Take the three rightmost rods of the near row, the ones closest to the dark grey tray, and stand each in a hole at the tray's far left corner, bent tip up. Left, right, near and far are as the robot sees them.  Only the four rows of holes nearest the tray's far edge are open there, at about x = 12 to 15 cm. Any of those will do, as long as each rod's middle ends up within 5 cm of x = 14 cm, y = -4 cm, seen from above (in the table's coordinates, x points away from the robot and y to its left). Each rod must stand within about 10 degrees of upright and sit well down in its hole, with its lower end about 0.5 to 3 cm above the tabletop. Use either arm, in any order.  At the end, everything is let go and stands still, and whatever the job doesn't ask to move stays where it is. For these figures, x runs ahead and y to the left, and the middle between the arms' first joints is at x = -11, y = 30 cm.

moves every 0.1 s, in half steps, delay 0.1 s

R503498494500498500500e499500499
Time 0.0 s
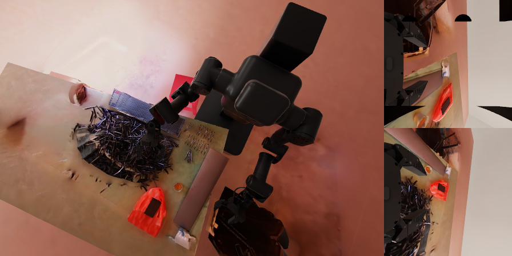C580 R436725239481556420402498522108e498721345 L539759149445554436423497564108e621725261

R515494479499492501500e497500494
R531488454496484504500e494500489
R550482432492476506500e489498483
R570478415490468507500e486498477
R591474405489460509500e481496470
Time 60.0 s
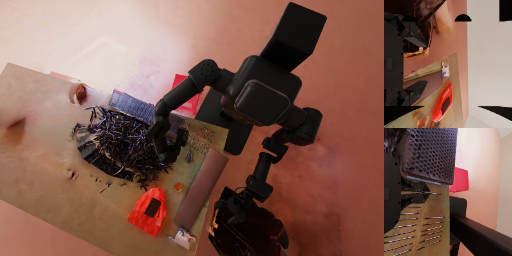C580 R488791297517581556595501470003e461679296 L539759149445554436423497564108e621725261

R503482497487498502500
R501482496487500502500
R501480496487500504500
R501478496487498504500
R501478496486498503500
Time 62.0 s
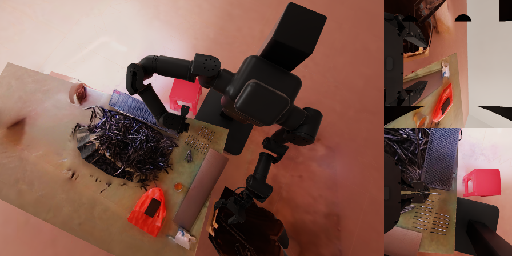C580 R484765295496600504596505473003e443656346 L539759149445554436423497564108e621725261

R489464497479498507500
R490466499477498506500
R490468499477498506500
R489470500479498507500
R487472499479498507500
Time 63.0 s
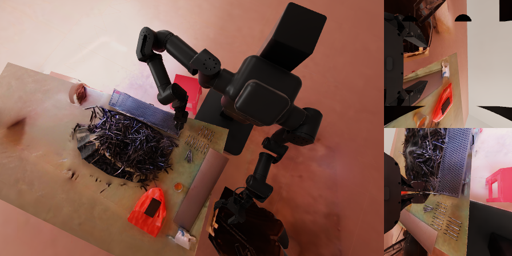C580 R477751294483593467596508474003e457653381 L539759149445554436423497564108e621725261

R490492507483500506500
R494494506483500506500
R493496507484500504500
R497500509486500503500
R494502509487500504500
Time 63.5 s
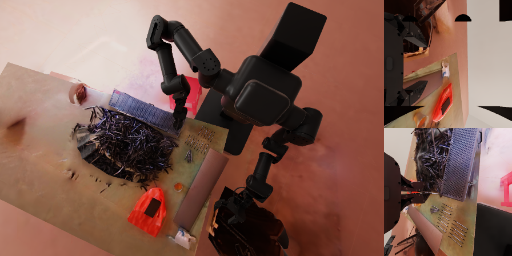C580 R474748293478584451596510475003e472652396 L539759149445554436423497564108e621725261

R499504507487500504500
R499504507487500504500
R501506510487500502500
R499508510489500503500e518478510
R497512511492500503500e509480506
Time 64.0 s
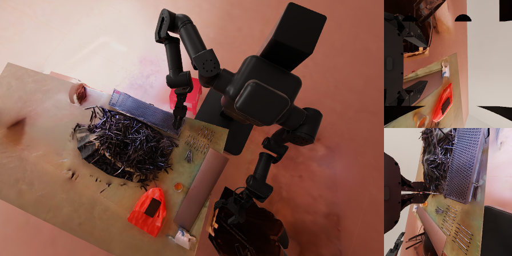C580 R472747293475575439596511474003e482649402 L539759149445554436423497564108e621725261

R500516511492498503500
R499514510492500503500
R499514510493500501500
R500512506490500501500
R499514507492500503500
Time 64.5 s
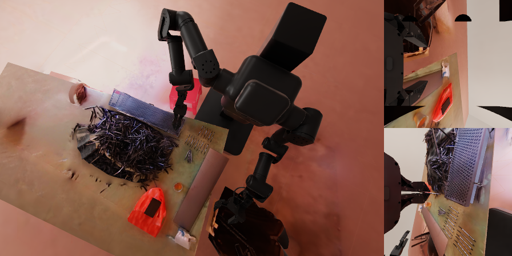C580 R471749293473568432596512474003e484648404 L539759149445554436423497564108e621725261

R500516508492500503500e496504499
R499514504492498503500e493506496
R501518507
R501518504
R500514500
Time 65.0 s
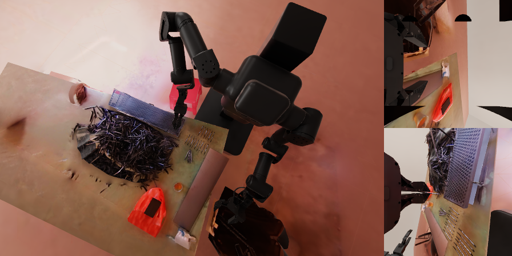C580 R471752294472563428596513474003e484649404 L539759149445554436423497564108e621725261

R499514501
R499510501
R499506501
hold
hold
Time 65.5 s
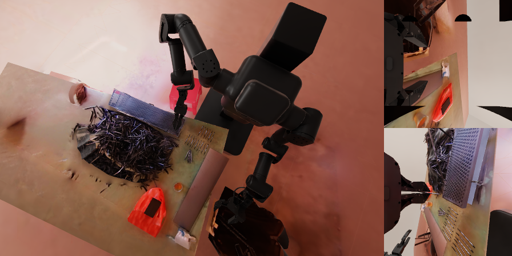C580 R471754294472563428596512474003e483651403 L539759149445554436423497564108e621725261

hold
R499508501
R499512501
R499514501
R500514500
R500516500
R500518500
